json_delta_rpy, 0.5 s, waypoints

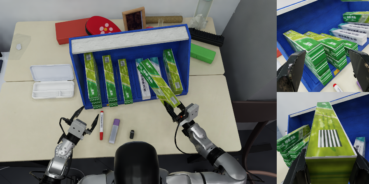R 310 -138 212, 81 58 11, 58 -77 -26, 36. L 271 172 207, 88 -47 -9, -48 -84 -26, 59. Camera -12 6 1035, 40 -3 -91, -3 -100 1

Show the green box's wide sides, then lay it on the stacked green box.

{"right": {"position": {"x": 67.2, "y": -45.0, "z": -32.0}, "rotation": {"roll": -12.7, "pitch": 1.4, "yaw": -18.4}, "grip": 0.28}, "left": {"position": {"x": 18.4, "y": 2.5, "z": -43.8}, "rotation": {"roll": -8.7, "pitch": 3.8, "yaw": 18.0}, "grip": 0.73}}
